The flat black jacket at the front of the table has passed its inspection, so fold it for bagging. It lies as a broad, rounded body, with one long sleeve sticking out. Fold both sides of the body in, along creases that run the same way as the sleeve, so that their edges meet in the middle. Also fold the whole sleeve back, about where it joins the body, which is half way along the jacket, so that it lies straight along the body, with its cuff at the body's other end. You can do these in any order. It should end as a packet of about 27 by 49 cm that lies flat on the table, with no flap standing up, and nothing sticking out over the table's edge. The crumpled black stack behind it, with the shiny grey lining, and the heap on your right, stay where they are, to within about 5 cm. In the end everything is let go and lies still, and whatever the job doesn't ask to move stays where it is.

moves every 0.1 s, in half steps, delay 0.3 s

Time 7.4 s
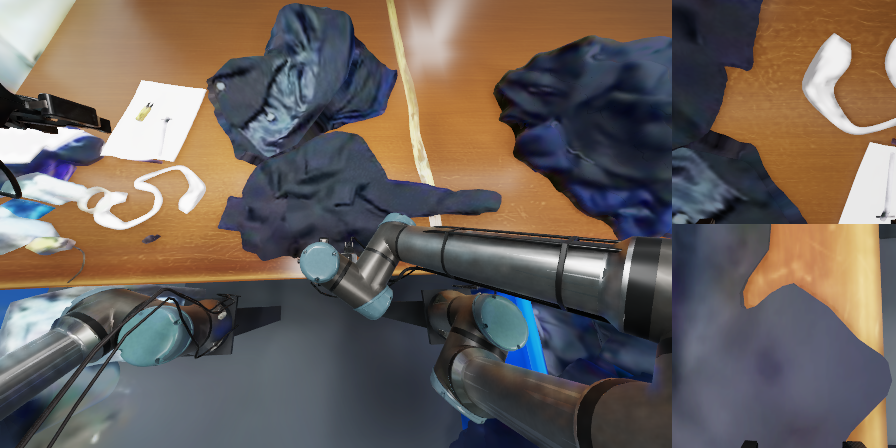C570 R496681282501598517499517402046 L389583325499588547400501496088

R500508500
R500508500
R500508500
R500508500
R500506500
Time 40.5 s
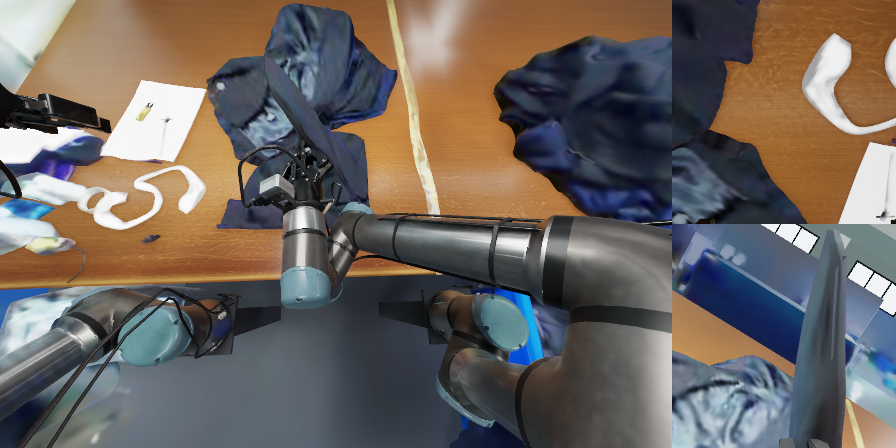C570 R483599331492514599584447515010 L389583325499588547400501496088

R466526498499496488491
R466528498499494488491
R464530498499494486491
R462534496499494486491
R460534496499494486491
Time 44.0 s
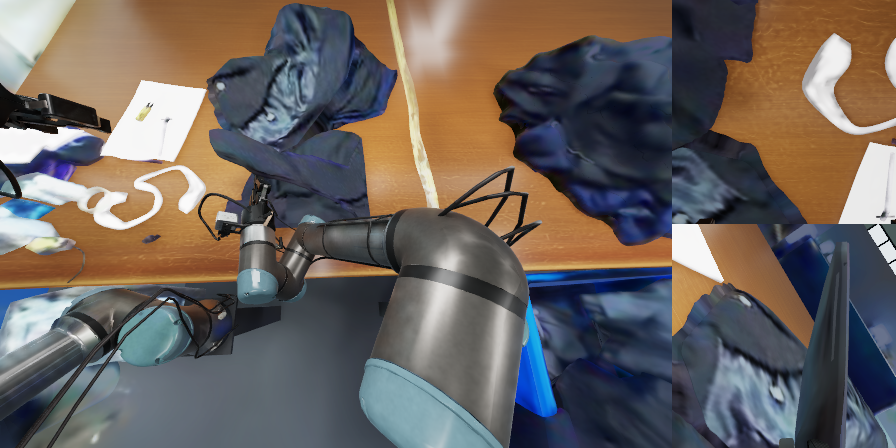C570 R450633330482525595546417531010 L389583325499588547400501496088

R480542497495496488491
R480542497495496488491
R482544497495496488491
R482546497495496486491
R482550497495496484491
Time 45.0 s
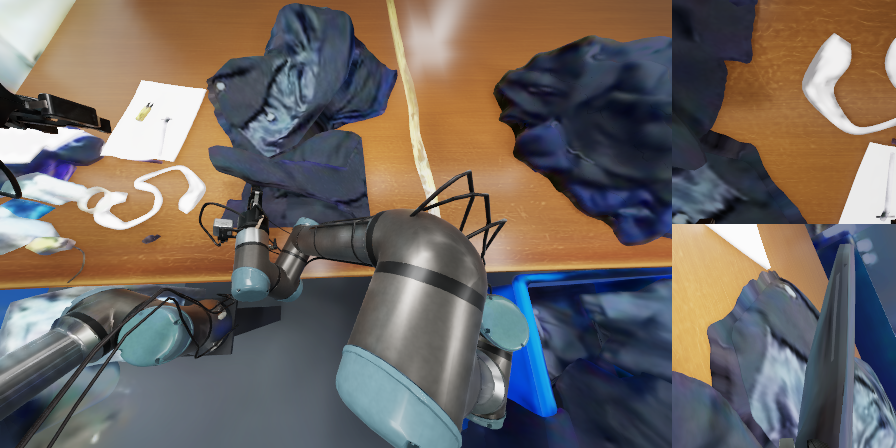C570 R444646330482532593533413536010 L389583325499588547400501496088

R486542497495496488491
R488540497495496488491
R490540497495496488491
R492540497495498490491
R492538497495498490491
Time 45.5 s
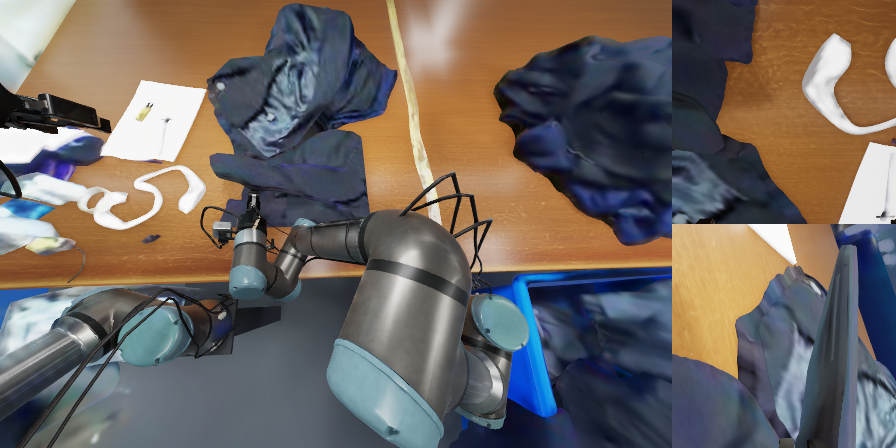C570 R441652330482536592527412540010 L389583325499588547400501496088

R492534497495498490491
R494532496496498492491
R494530496498498492491
R494528496498498492491
R494526496498498492491
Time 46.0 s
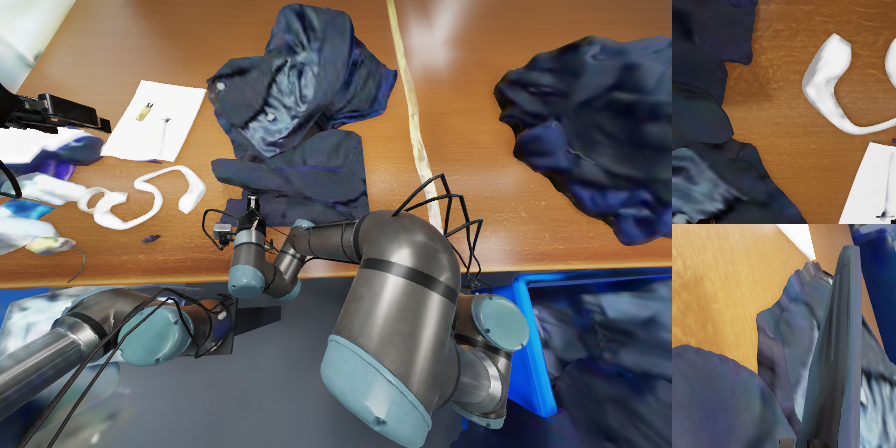C570 R440657330483539591522412542010 L389583325499588547400501496088

R496522496498498494491
R496520496498498494491
R496520496
R496518496
R496518496498498496491
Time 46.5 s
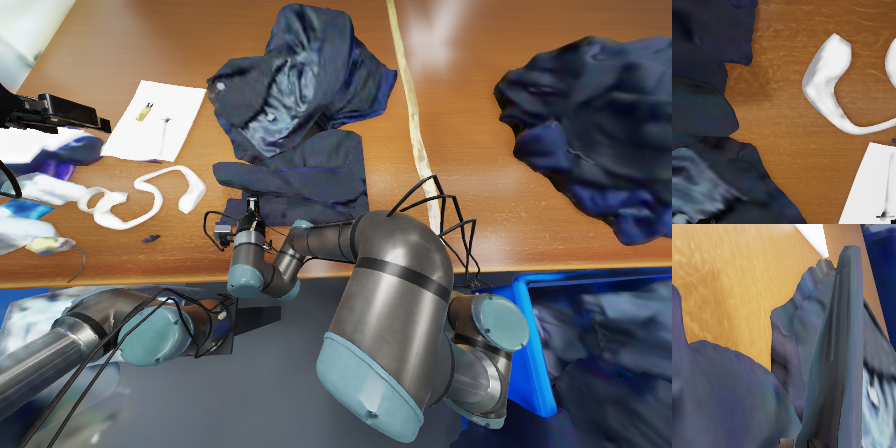C570 R440660330483540590519412543010 L389583325499588547400501496088

R498516496
R498516496
R498514498498498496491
R498514498
R498514498
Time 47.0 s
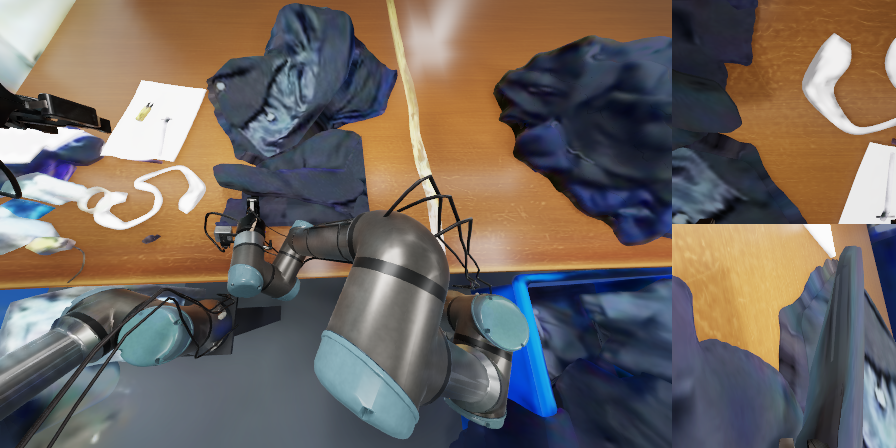C570 R439661330483541590518412544010 L389583325499588547400501496088

R498514498498500496491
R498514498
R498514498498500496491
R498514498
R498514498500500496491
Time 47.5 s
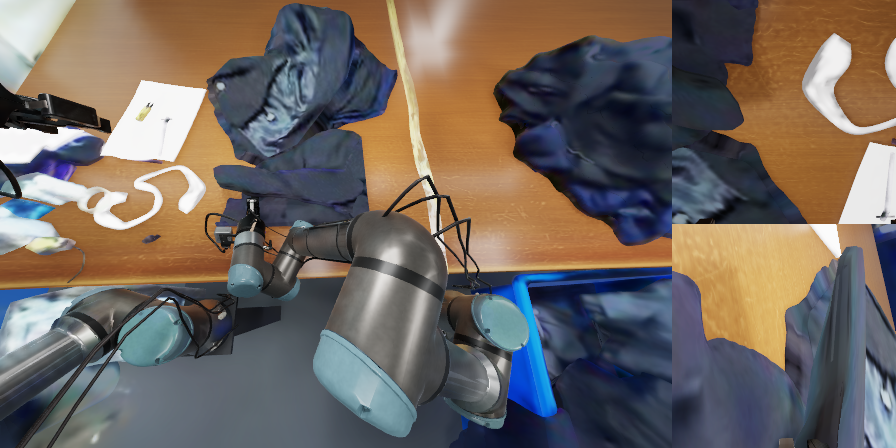C570 R439663330483542589516412544010 L389583325499588547400501496088

R498512498
R500510498
R500508496
R500506496
R500504496
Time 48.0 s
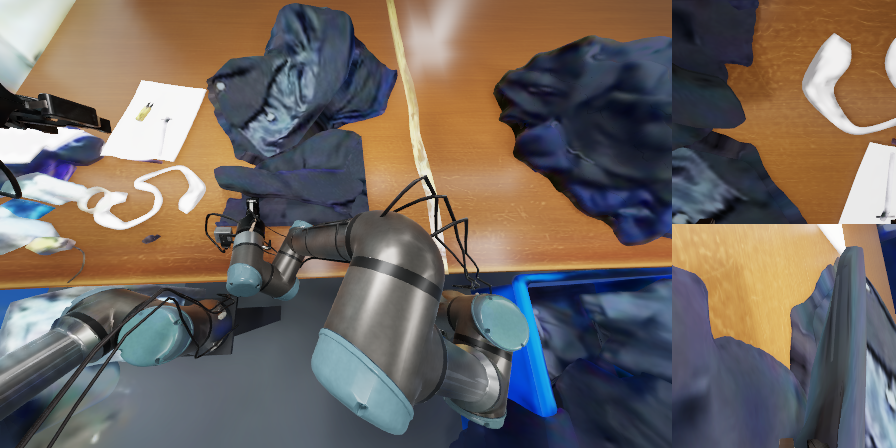C570 R438664330484542589515412545010 L389583325499588547400501496088

hold
hold
hold
hold
hold
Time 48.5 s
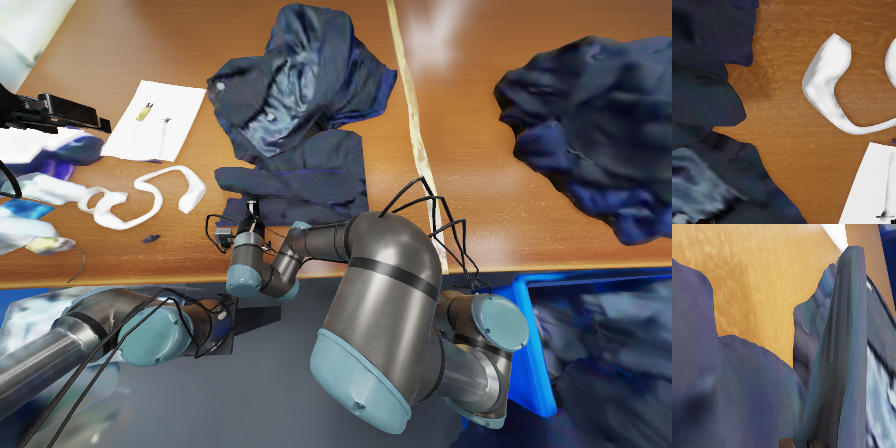C570 R438665330484543589514412545010 L389583325499588547400501496088

hold
R500504502490498499531
R498508502482496497531
R500508496470494496531
R501506490460494494531
R507492480450492495519
R510480469442492496505
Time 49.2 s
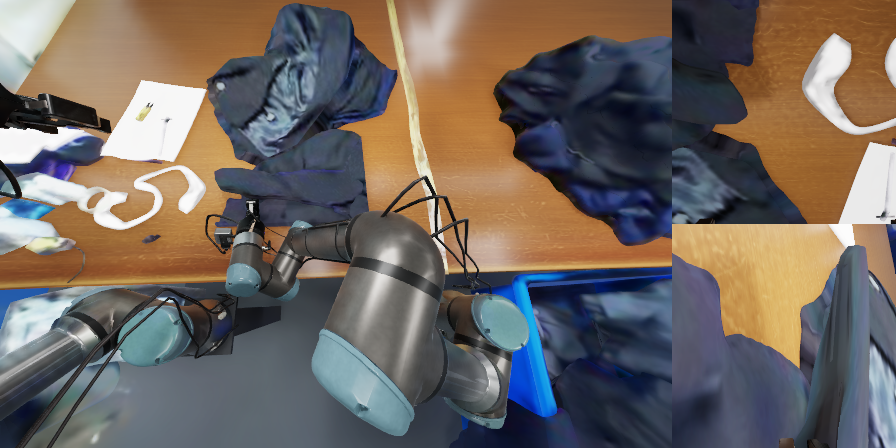C570 R438666330484547587513414549021 L389583325499588547400501496088

R513450457438492496500
R517424447436492498500
R515388453434492498500
R514358461434492498500
R523348485434492500500
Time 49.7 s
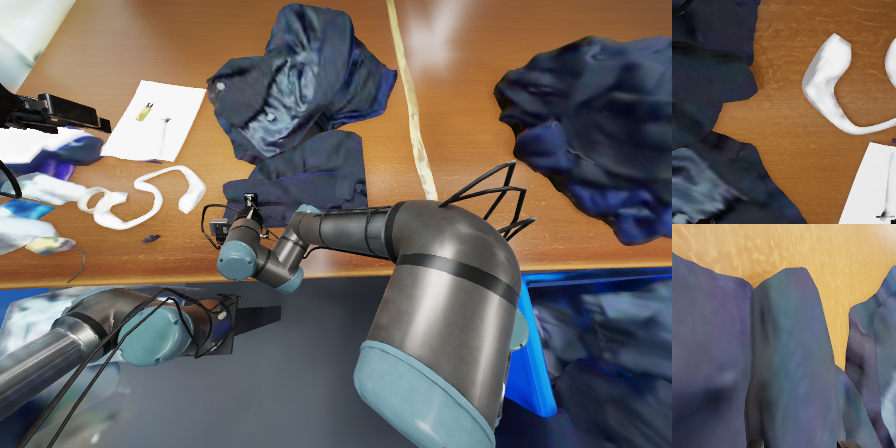C570 R438663326482569570508430571041 L389583325499588547400501496088

R534346504434492500500
R533384508450494501500
R527420508466496500500
R516452505482498501500
R508474503490498501500
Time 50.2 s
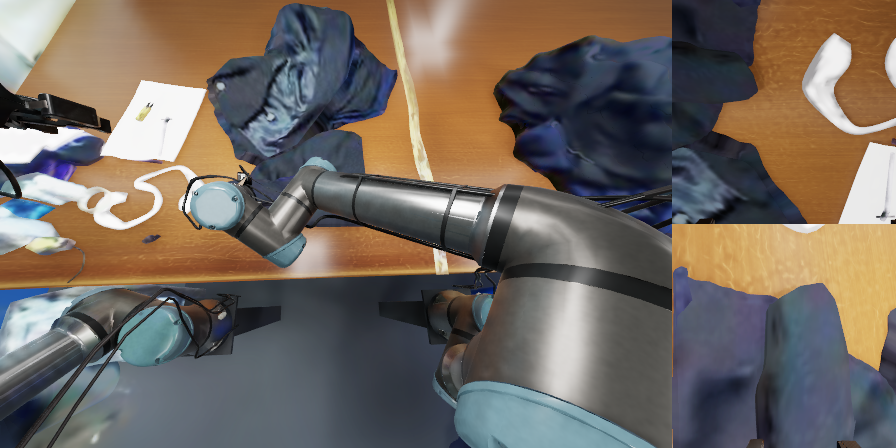C570 R441643322480589541504458591041 L389583325499588547400501496088

R504486502
R502490502
R502494502
hold
hold
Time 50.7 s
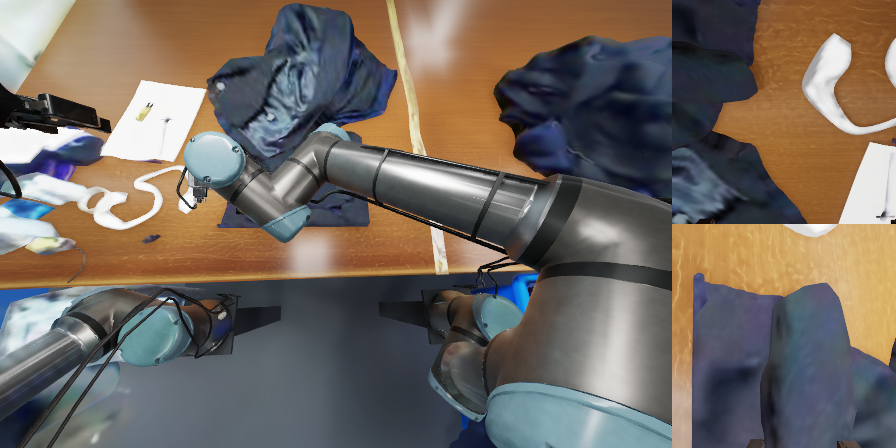C570 R443638323480592533503466594041 L389583325499588547400501496088

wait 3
R503510524500500496500
R524534591493500486500
R558568685482500475500
R612606786468500464500
R602594750470500470500
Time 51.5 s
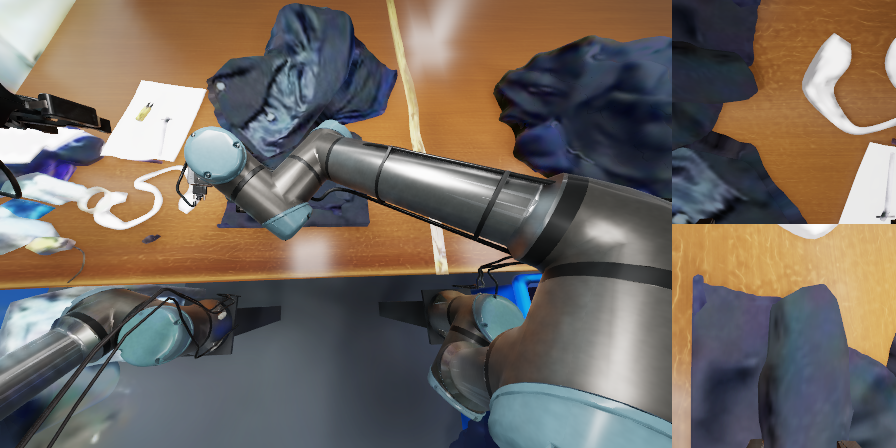C570 R444637324480592533503467594041 L389583325499588547400501496088

R584572687475500478500
R630592722465498478500
R605572668473498486500
R677604734459498483500
R646584683467500488500
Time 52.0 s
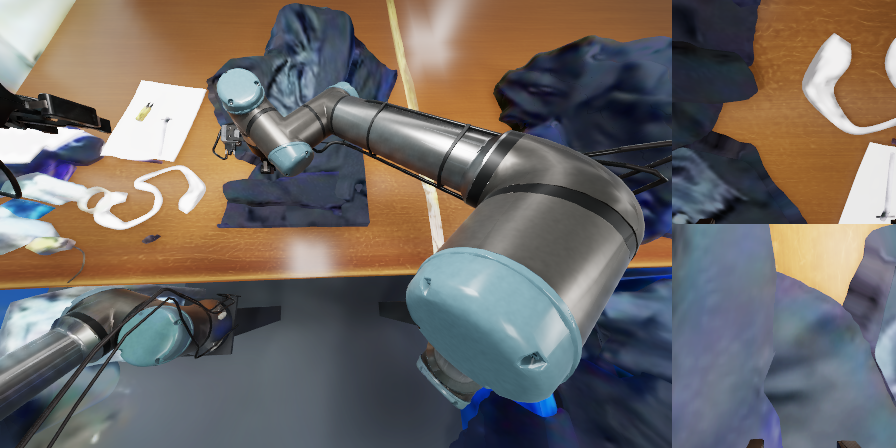C570 R456649358494598521498479598041 L389583325499588547400501496088

R708608720455500489500
R666586664466500494500
R709600677458502497500
R662576628468502500500
R678580625466502502500
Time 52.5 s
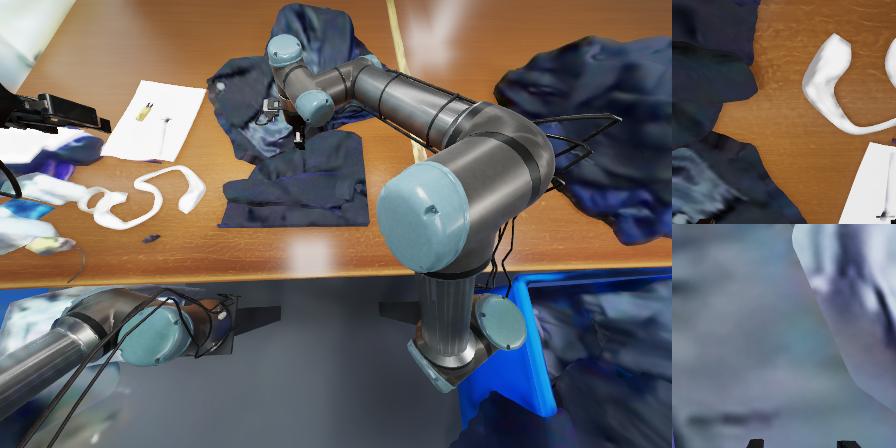C570 R480663390501600502497498600041 L389583325499588547400501496088

R655566601472502504500
R615550571478502503500
R577534543486502503500
R541520521492500502500
R521512511
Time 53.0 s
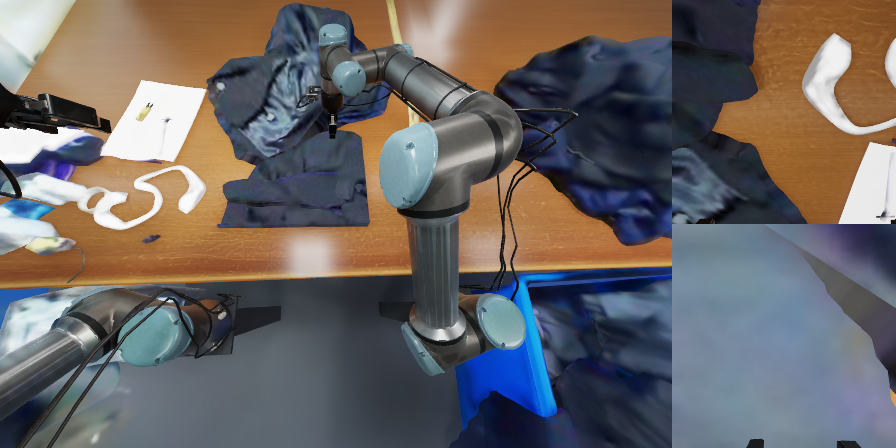C570 R506674409501599486498514599041 L389583325499588547400501496088

R508508503
R504504502
hold
hold
hold
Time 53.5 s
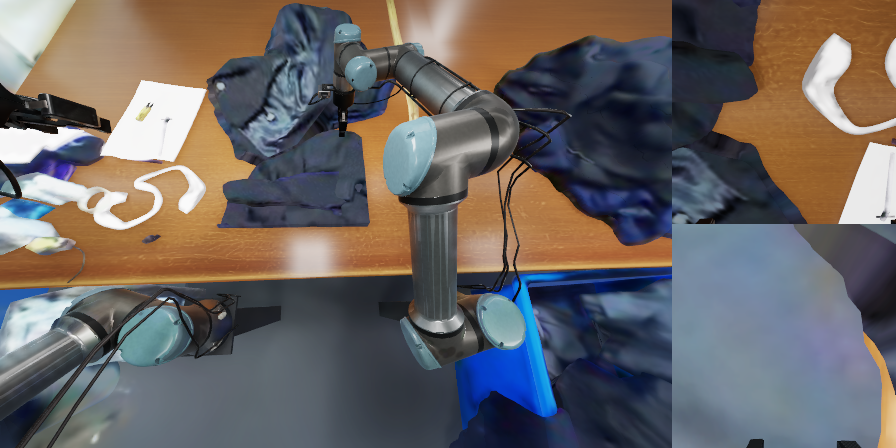C570 R511676412500599483498517599041 L389583325499588547400501496088

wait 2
R498502498500500500506
R498504498500500500506
R500506498500500500506
R500508496500500500505
R500510496
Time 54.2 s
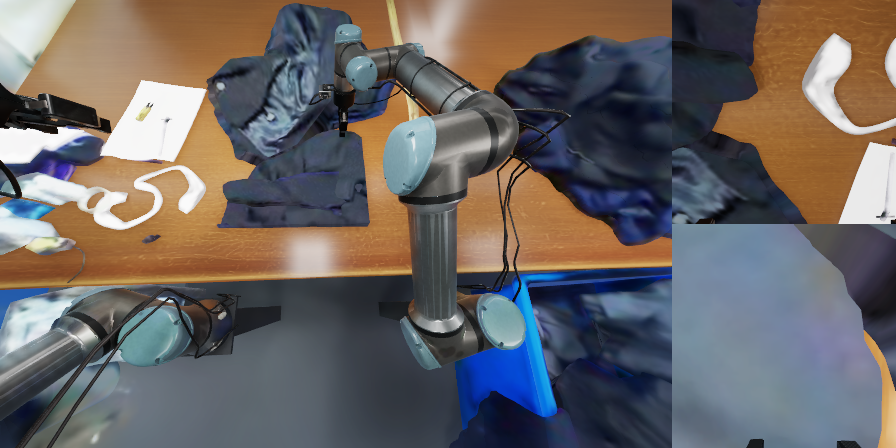C570 R511676412500598482497518598041 L389583325499588547400501496088

R500510496
R498508496
R498508496
R498508496
R498508496
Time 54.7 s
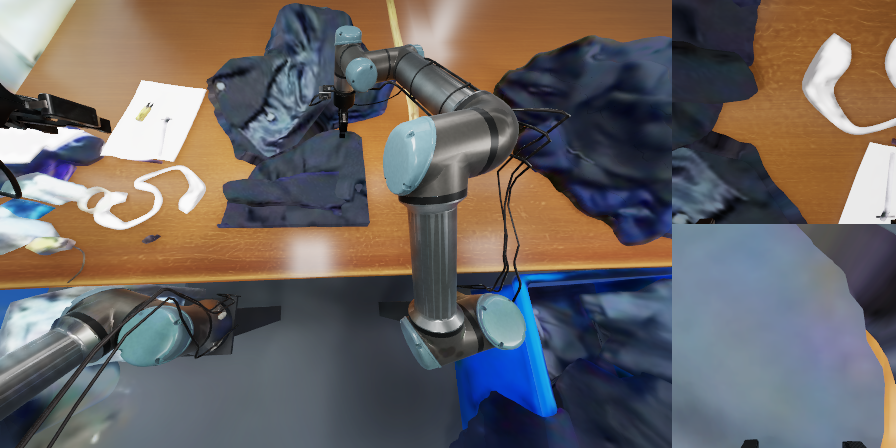C570 R511677412500598482498518598046 L389583325499588547400501496088

R500508498
R500510498
R500510498
R500510498
R500510496
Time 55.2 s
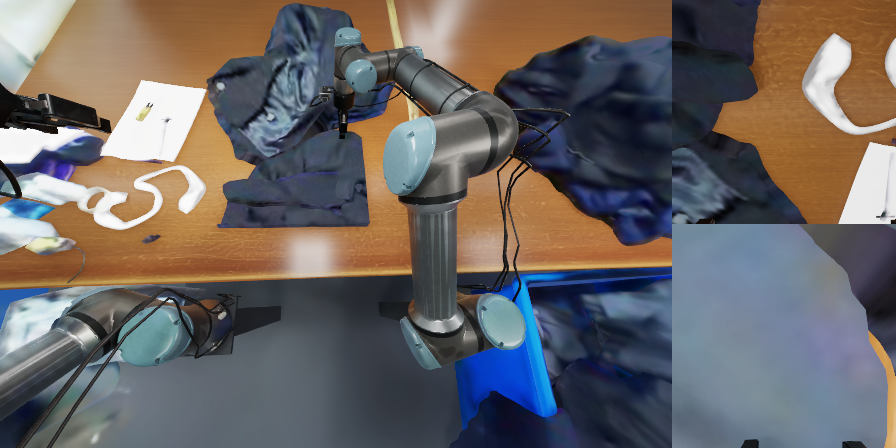C570 R511678411500598483498517598046 L389583325499588547400501496088

R500508496
R500508498
R500508498
R498508498
R498510498
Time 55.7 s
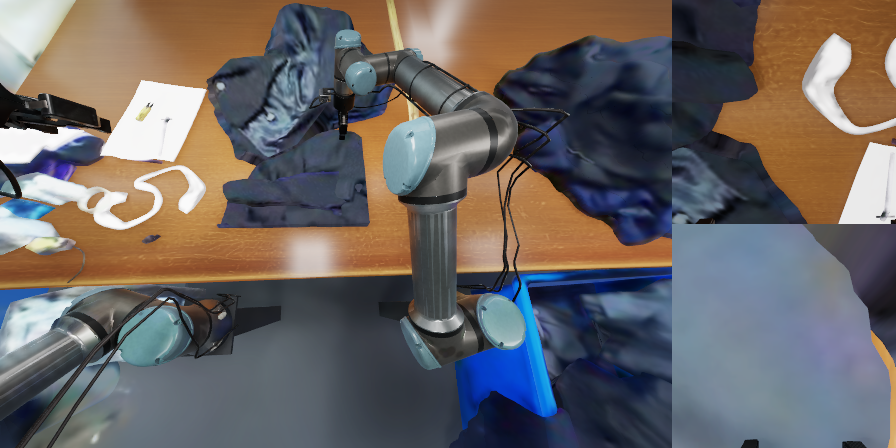C570 R511679411500598482498518598046 L389583325499588547400501496088

R498510498
R498510498
R500510498
R500510498
R500510498
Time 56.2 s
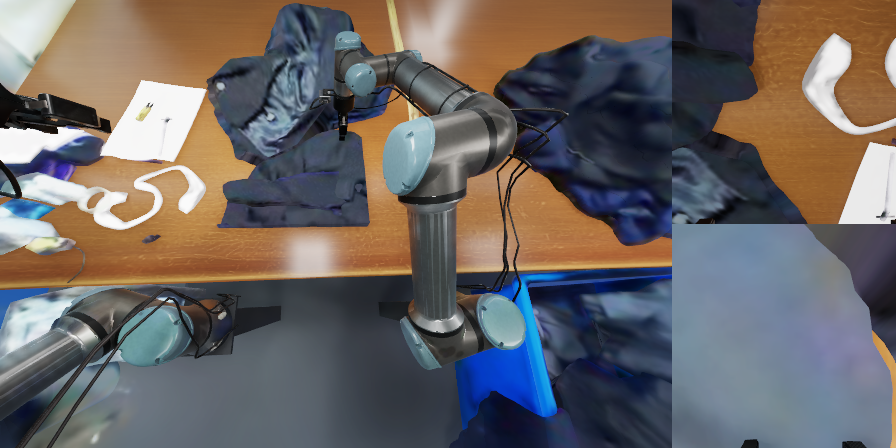C570 R511680411500598483498517598046 L389583325499588547400501496088

R500510498
R500510498
R500508498
R500510498
R500510500
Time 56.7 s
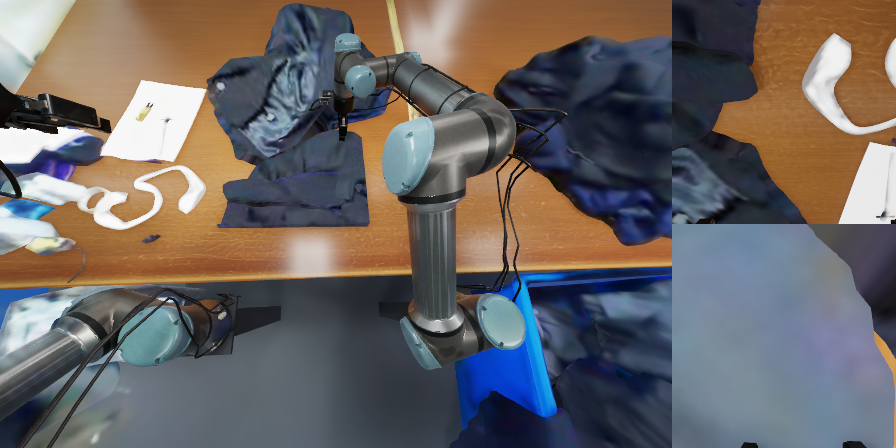C570 R511682411500598482498517598046 L389583325499588547400501496088

R500510500
R500508500
R500508498
R500510498
R500510498
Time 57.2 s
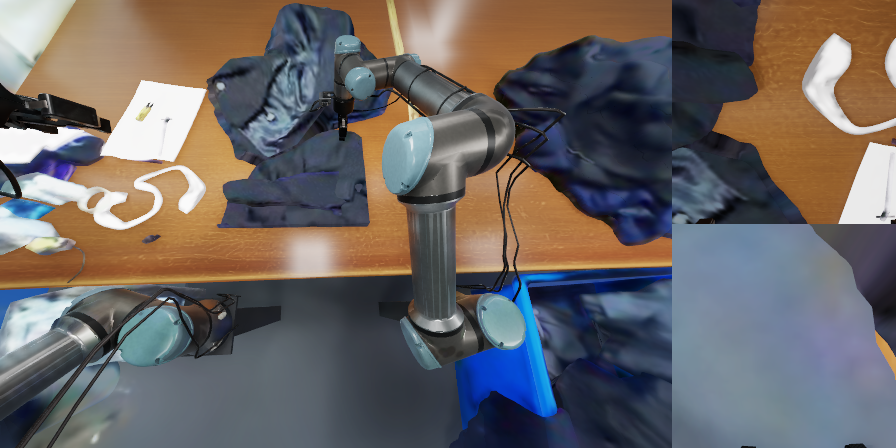C570 R511683411500598482498517598046 L389583325499588547400501496088

R500510498
R500510498
R500510498
R500510498
R500510498
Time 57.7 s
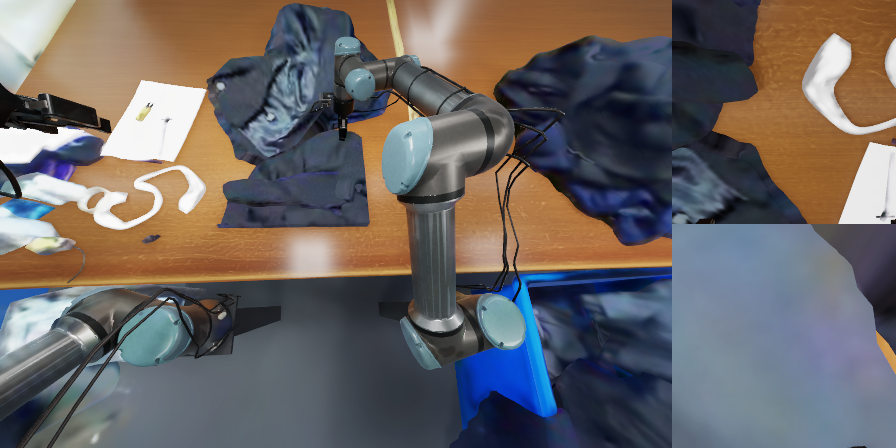C570 R511684411500598483498517598046 L389583325499588547400501496088

R500500500
R500500500
hold
hold
R500500500500500500460
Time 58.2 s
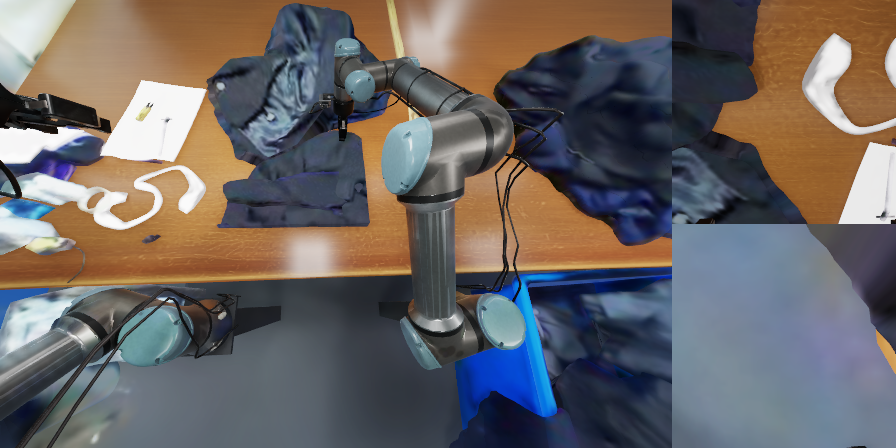C570 R511684411500598483498517598046 L389583325499588547400501496088

R500500500500500500460
R500500500500500500460
hold
R500500500500500500469
R500500500500500500484
R500502500500500500490
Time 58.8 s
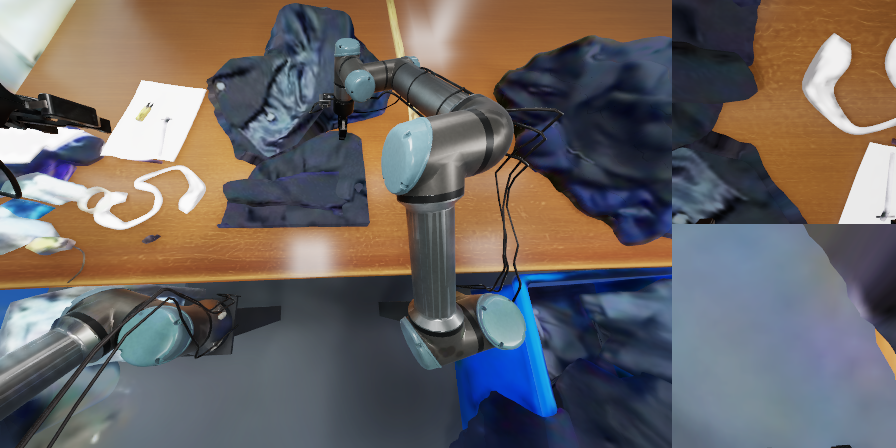C570 R511684411500598482498517598017 L389583325499588547400501496088

R500502500500500500490
R500502500500500500490
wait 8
R500462496516500499490
R502422492530500500490
R501386478544500499490
R500358466554500501490
R501356446560500500490
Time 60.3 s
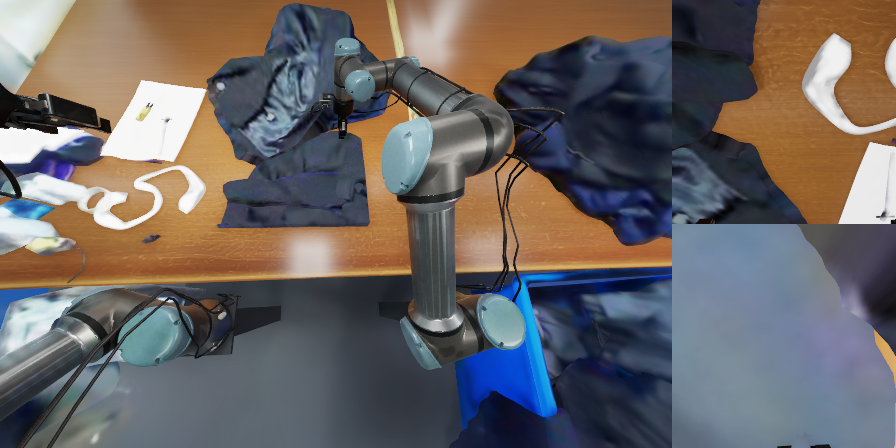C570 R511683411500599485498515599011 L389583325499588547400501496088

R502358428562500502490
R504372406562500502490
R505386389564500502490
R506414397552500503490
R504440410542500501490
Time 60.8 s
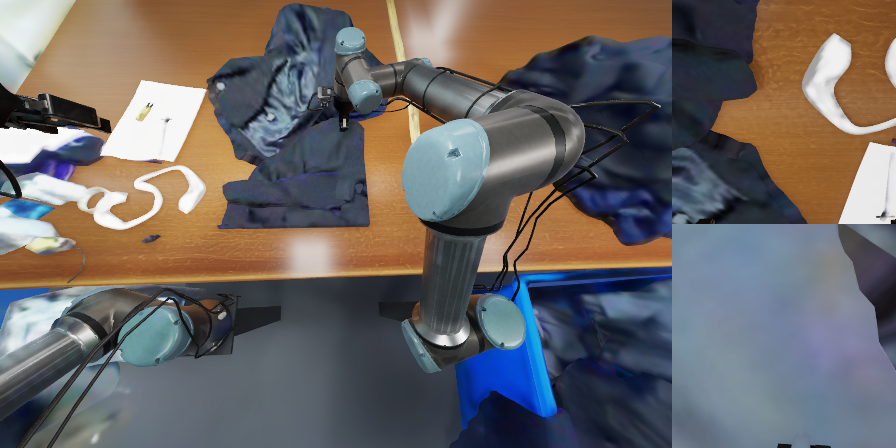C570 R511663404500599514497486599011 L389583325499588547400501496088

R503460426532500502490
R504472438526500500490
R503478446522500501490
R503482450522500501490
R503484456518500501490
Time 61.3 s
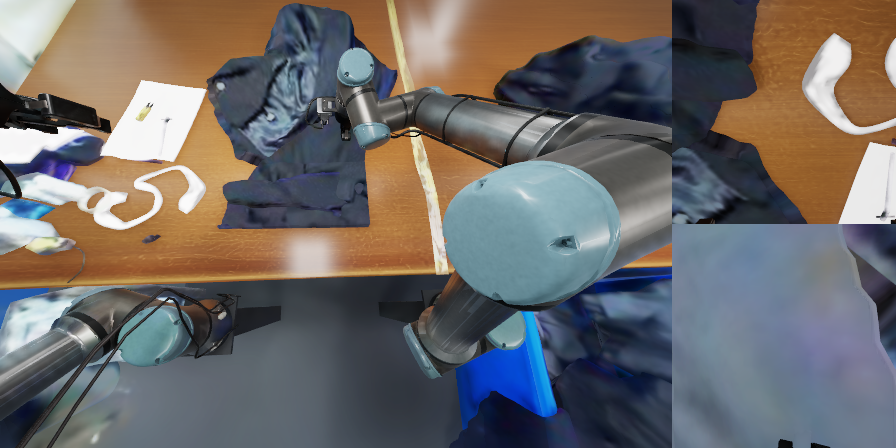C570 R511653391499593536498464593010 L389583325499588547400501496088

R503488456518500501490
R501492456518500501490
R501494454518500499490
R501496452520500499490
R503498450520500499490
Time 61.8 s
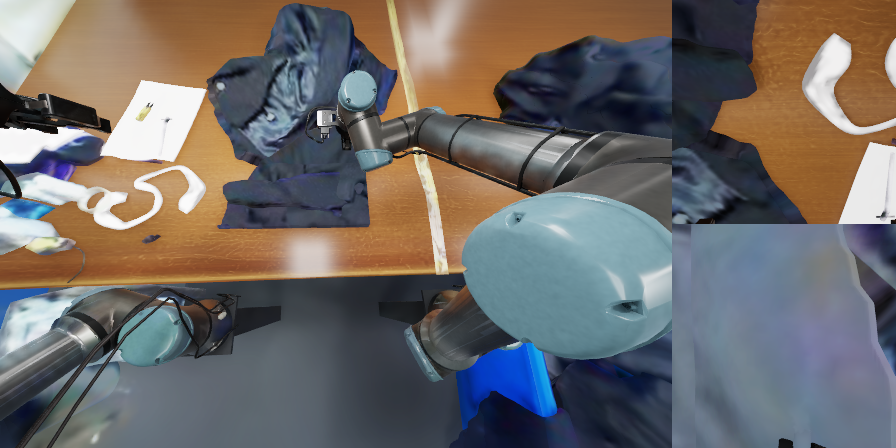C570 R512651384498589546498454589010 L389583325499588547400501496088

R503500450520500501490
R503500454518500501491
R503502456518500501491
R501506456518500501491
R501508456518500501491
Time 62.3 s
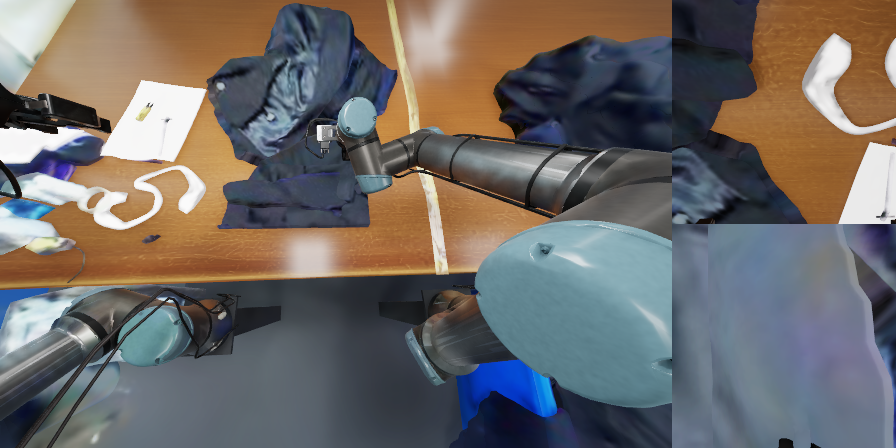C570 R512651377498584555498445584010 L389583325499588547400501496088

R501512456518500501491
R501512454520500501491
R501514454520500501491
R501512458518500501491
R502518460518500501491
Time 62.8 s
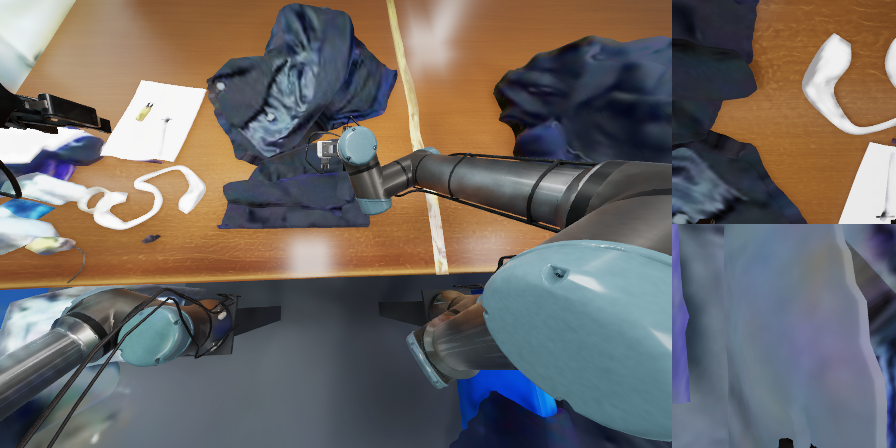C570 R512653370498578562498438578010 L389583325499588547400501496088

R502520460518500501491
R502524460518500501491
R502526460518500501491
R502528460518502501491
R502528462518502501491
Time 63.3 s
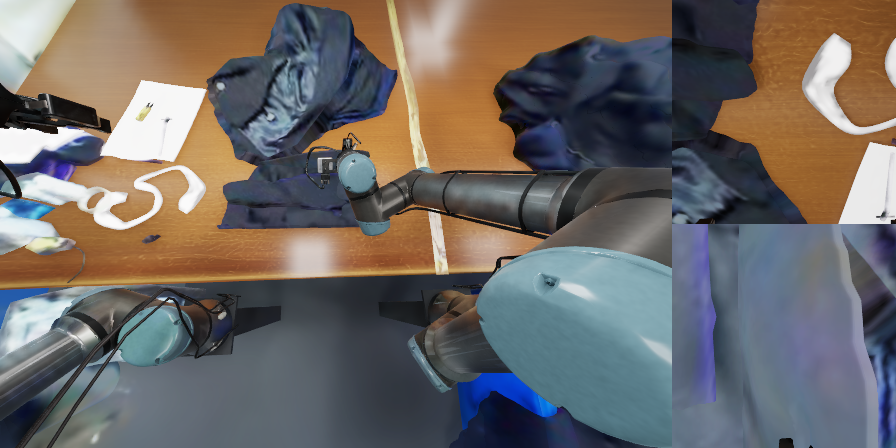C570 R512655364498572569498431572010 L389583325499588547400501496088

R502526464516500501491
R502526468516500501491
R502524472514500499491
R503524476512500499491
R501522478510500499491
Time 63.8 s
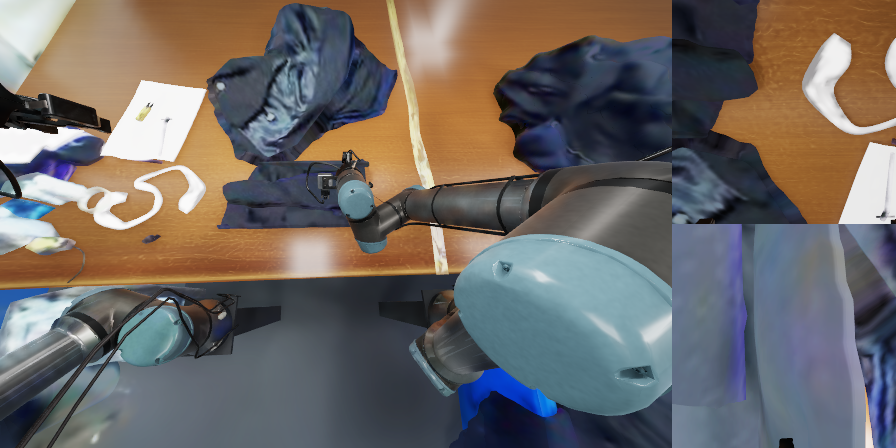C570 R512659359498566575498425566009 L389583325499588547400501496088

R501520480508500500491
R501520482508500500491
R501518484506500500491
R501516486506500500491
R501514488
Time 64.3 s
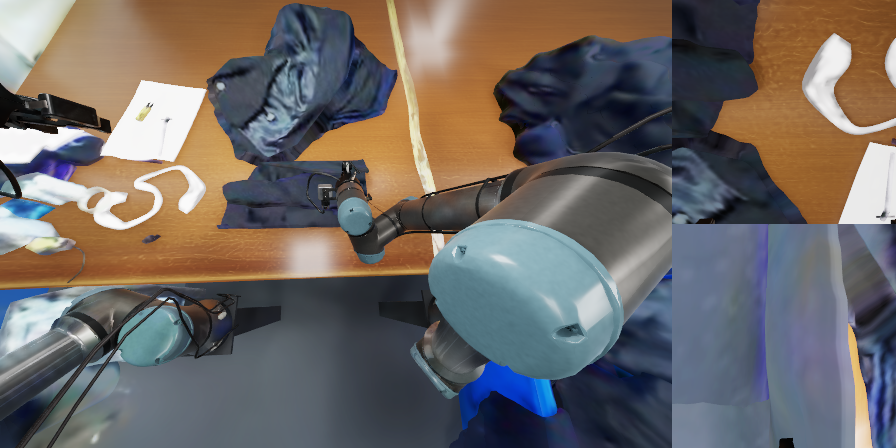C570 R512663355498561579498421561009 L389583325499588547400501496088

R501512488506500502491
R501510490
R501508490
R502508492504500500491
R500506492
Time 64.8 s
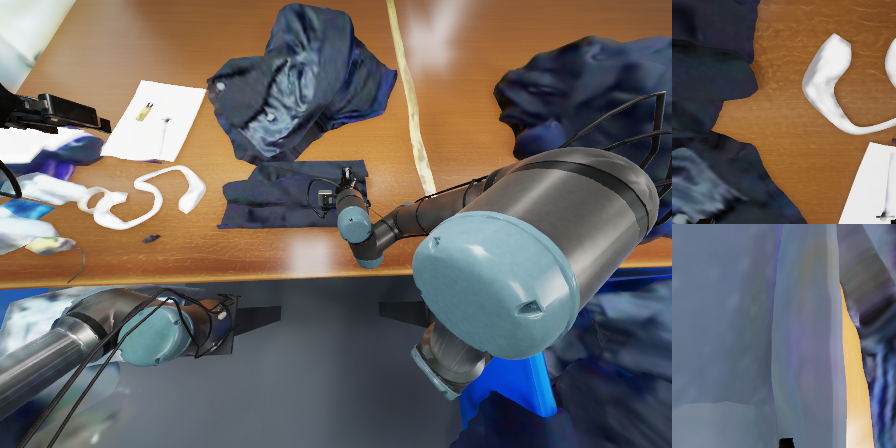C570 R512666354498559581498419559009 L389583325499588547400501496088

R500506494
R500506494504500500491
R502506494
R502506494
R502506494
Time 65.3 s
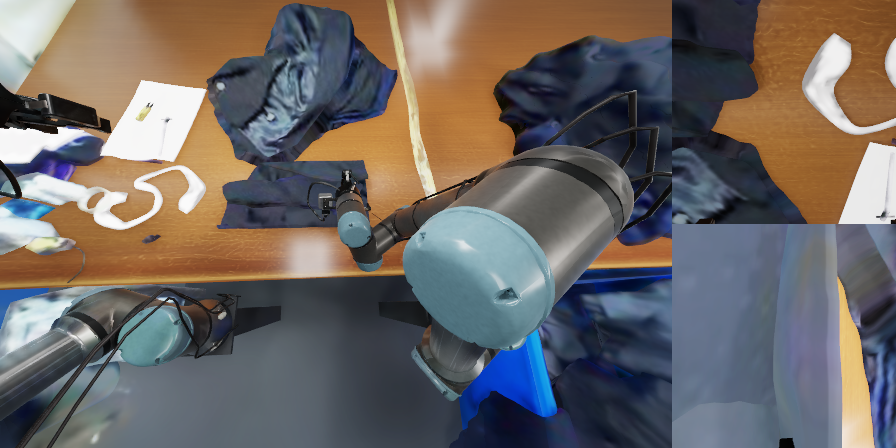C570 R512667353498558582498418558009 L389583325499588547400501496088

R502504494504500500491
R500504494
R500504494
R500504494
R500506494
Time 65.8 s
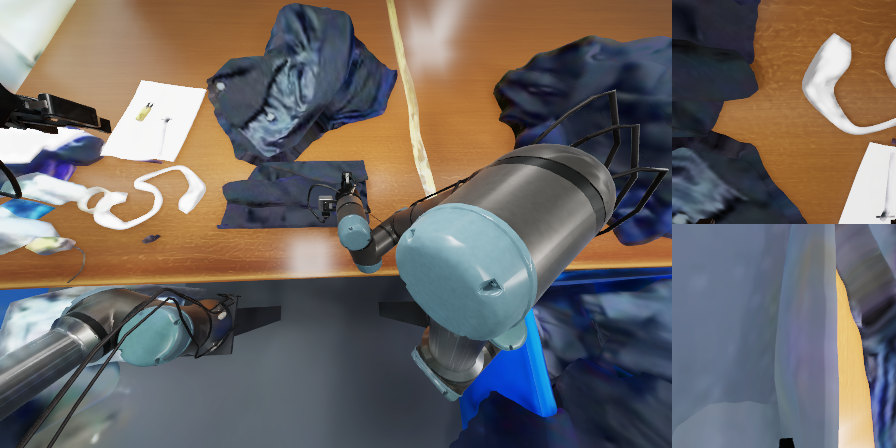C570 R512668352498556582498417556009 L389583325499588547400501496088

R500504494
R502502496
hold
hold
hold
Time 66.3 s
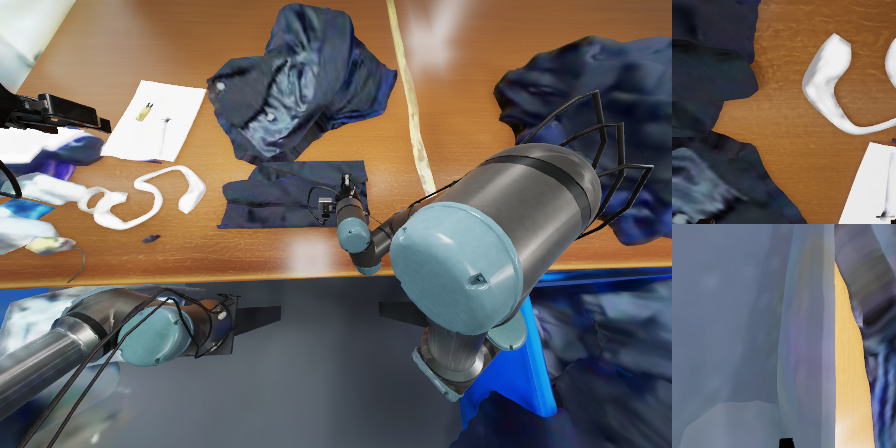C570 R512669351498556583498417556009 L389583325499588547400501496088

hold
R500498498502500500531
R500496496502500500531
R499486484502500500531
R500476470502500500531
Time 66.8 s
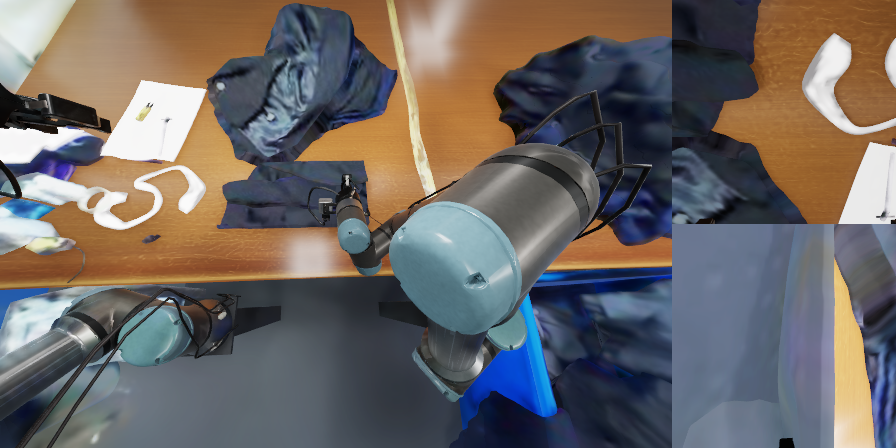C570 R513669351498556583498417556009 L389583325499588547400501496088

R501450452484500501519
R502426436468500500505
R494390438452500499500
R486364443442500500500
R487386459454500499500
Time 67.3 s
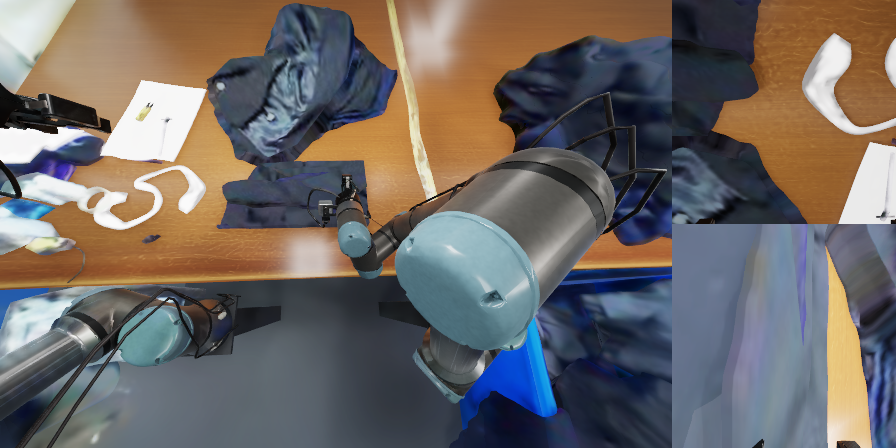C570 R513665347498557582498418557040 L389583325499588547400501496088

R492412472468502500500
R497442482480502499500
R499468490490500501500
R500482496
R500490498
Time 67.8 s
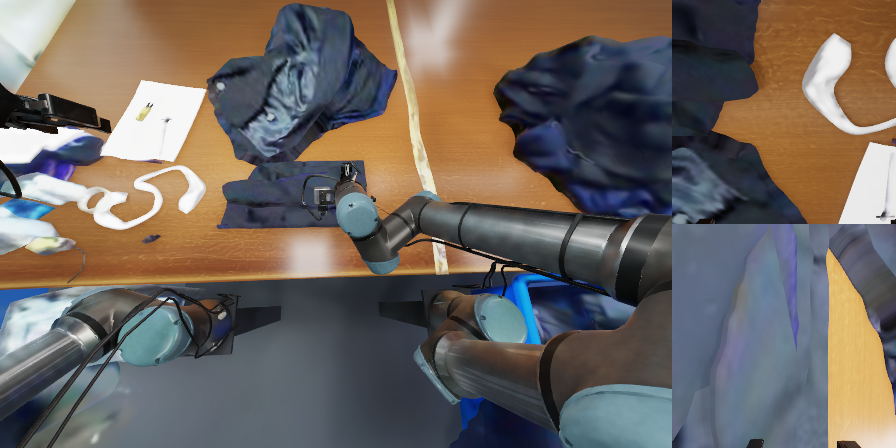C570 R511651341498574568498432574041 L389583325499588547400501496088

R498494500
R498496500
hold
hold
hold
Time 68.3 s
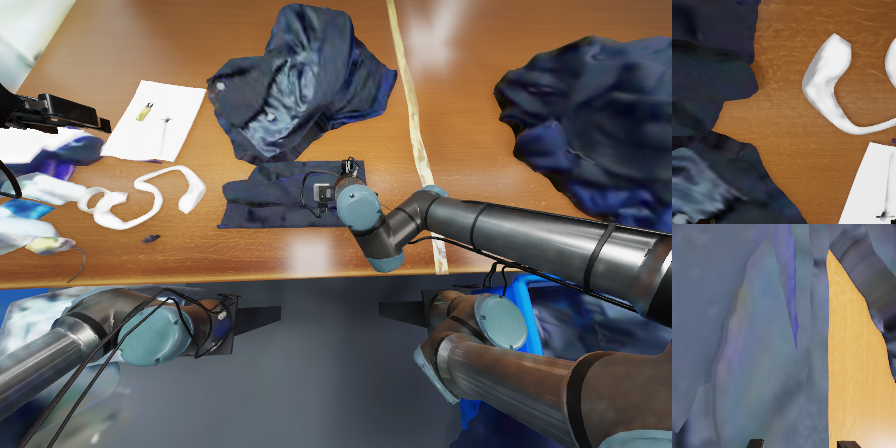C570 R511648340498576565498435576041 L389583325499588547400501496088

hold
R506498506498502500500
R519488517496506502500
R542472535492510502500
R571450552486518507500
R602430566483524509500
R631410570479530513500
R656392566475534518500
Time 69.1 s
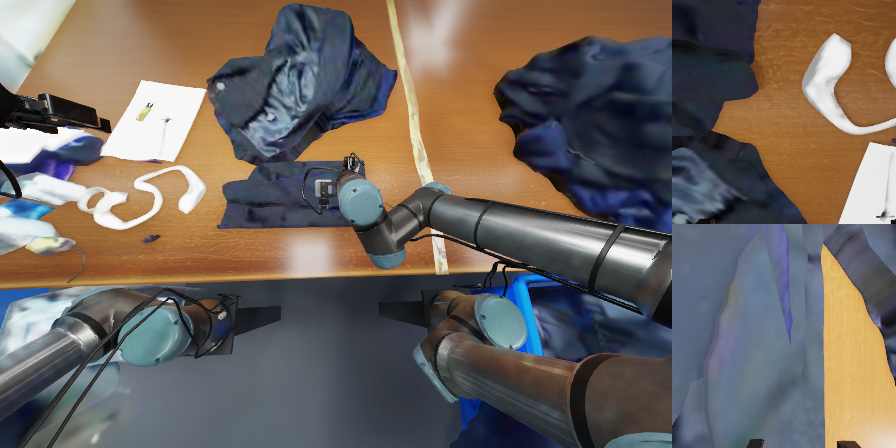C570 R513646342499577564500436577041 L389583325499588547400501496088

R676378553473538522500
R684368535473540524500
R687364512476540526500
R678366491478540527500
R661374474482538527500
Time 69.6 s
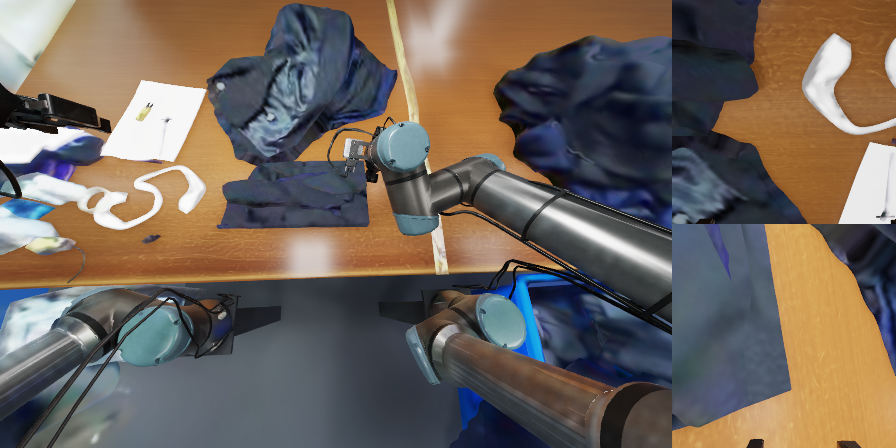C570 R533633352502584555516446582041 L389583325499588547400501496088

R638388461486534525500
R608406459487528521500
R578430463491520517500
R548456473495514510500
R527474484496508506500
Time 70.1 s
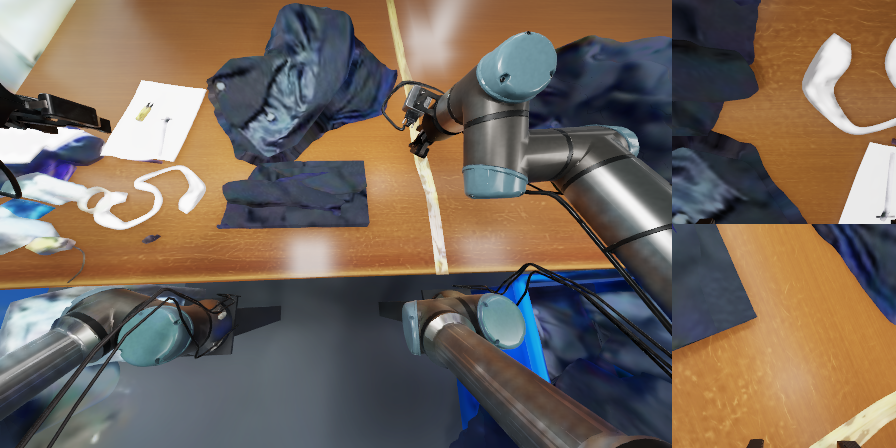C570 R558613352500589545540459582041 L389583325499588547400501496088

R513488491
R506494496
R502498498
hold
hold
